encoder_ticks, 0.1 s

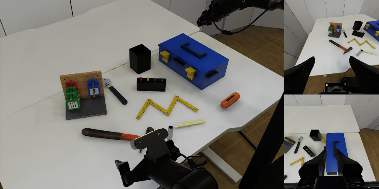R joints 14 94 -84 -12 43 18, 447 -217 282, 70 5 -71, 4 -100 -2, 25. L joints 0 -1 -28 1 64 3, 102 313 228, 85 2 -53, -1 -100 -7, 100. Camera -230 524 803, 61 -41 -68, -56 -83 0
2208,3114,1087,1914,2541,2254,25,2046,2032,1732,2065,2782,2086,100

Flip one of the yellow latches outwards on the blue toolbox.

2228,3267,980,1884,2503,2291,15,2046,2032,1732,2065,2782,2086,100
